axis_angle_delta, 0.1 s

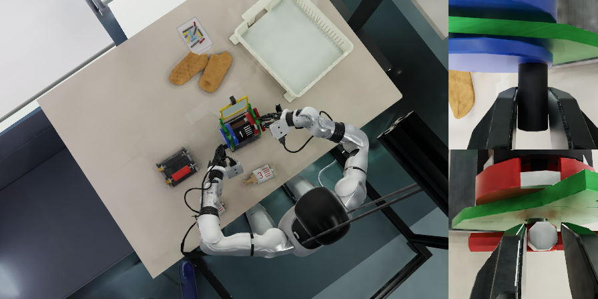R 346 -66 119, 45 62 -64, 85 -7 53, 18. L 352 99 70, 64 -63 -45, -54 5 -84, 17. Camera 188 191 1474, 11 -7 -99, -55 -84 0

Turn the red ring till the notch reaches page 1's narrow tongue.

right position: -0.1 -0.2 -0.1; rotation: -0.12 0.05 -0.99 0.4; gripper: 3.4
left position: 0.0 0.0 0.0; rotation: -0.54 -0.10 -0.83 0.1; gripper: 1.1
